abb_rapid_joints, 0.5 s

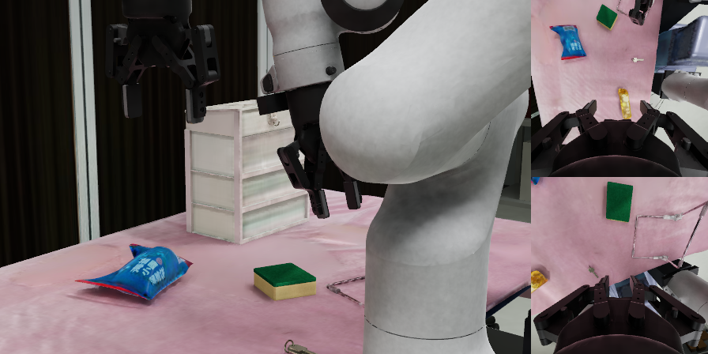R joints 30 -12 11 -150 13 126 8, 262 8 174, -24 -2 -97, -35 -93 11, 42. L joints 1 -41 1 -153 -1 112 44, 328 258 311, -2 -3 -100, -100 -6 2, 85. Camera -358 930 448, 61 -76 -21, -78 -63 0
T_ROB_R: MoveAbsJ [29.6,-12.1,11.0,-150.0,12.6,125.7,8.0], vmax, fine, tool0;
T_ROB_R: g_MoveTo 42.3;
T_ROB_L: MoveAbsJ [1.1,-40.6,0.9,-153.1,-1.1,111.8,43.9], vmax, fine, tool0;
T_ROB_L: g_MoveTo 84.9;

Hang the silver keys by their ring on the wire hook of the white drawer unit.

T_ROB_R: MoveAbsJ [33.1,-1.7,13.0,-144.8,15.6,129.0,-1.9], vmax, fine, tool0;
T_ROB_R: g_MoveTo 42.2;
